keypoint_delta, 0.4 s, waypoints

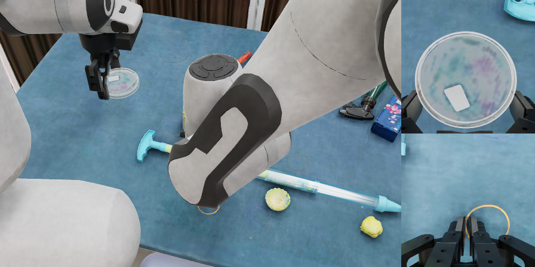R 17 702 430, 0 100 0, -16 0 -99, 5. L -199 610 651, 0 100 0, -15 0 -99, 82. Camera 722, 0 77 64, 100 0 0

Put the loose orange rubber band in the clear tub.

R499472498499499495501499504 L500500500506500540494500460
